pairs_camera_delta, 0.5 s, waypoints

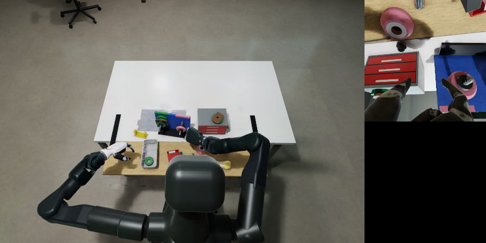R 65 92 1269, 10 -13 99, -99 -12 8, 48, tips 8 84 176, 8 150 189, -5 90 119, -23 94 124, -42 95 121. L -279 183 1170, 48 60 64, 29 -79 54, 37, tips -14 107 165, -14 168 173, 1 110 113, 22 112 112, 38 116 113. Camera 1257, -1 -53 -85

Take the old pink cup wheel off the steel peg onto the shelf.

R: position x=-54 y=-21 z=-11 rotation rx=+23.2 ry=-1.4 rz=-5.1 grip=-3 little little_x=+0 little_y=+0 little_z=+0 | L: position x=+0 y=+0 z=+0 grip=+5 thumb thumb_x=+0 thumb_y=+1 thumb_z=+0 index index_x=+0 index_y=-1 index_z=+0 little little_x=+0 little_y=+0 little_z=+0
